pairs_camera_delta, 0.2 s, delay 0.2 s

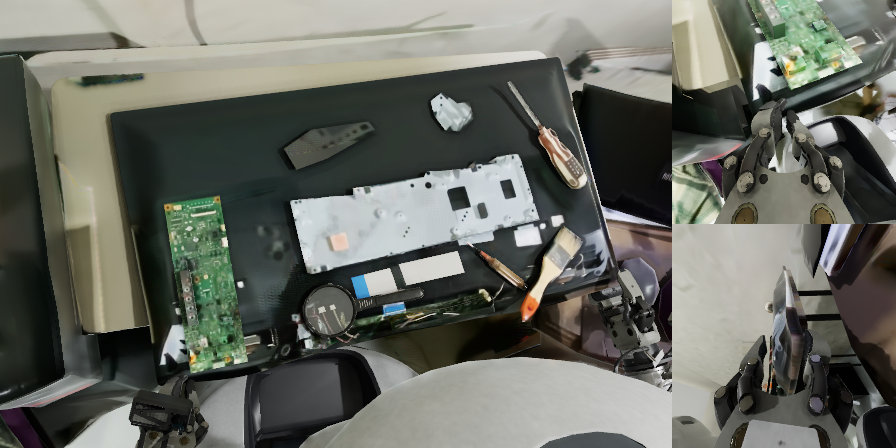R 450 87 983, -25 -95 20, -15 24 96, 50. L -212 225 854, 7 -72 69, 97 22 13, 0. Camera 911, 18 -18 -97

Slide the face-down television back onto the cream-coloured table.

R: position x=+5 y=-4 z=-12 rotation rx=+0.9 ry=+1.3 rz=+1.4 grip=-39 | L: position x=-3 y=-7 z=+0 rotation rx=+0.2 ry=-0.1 rz=+0.0
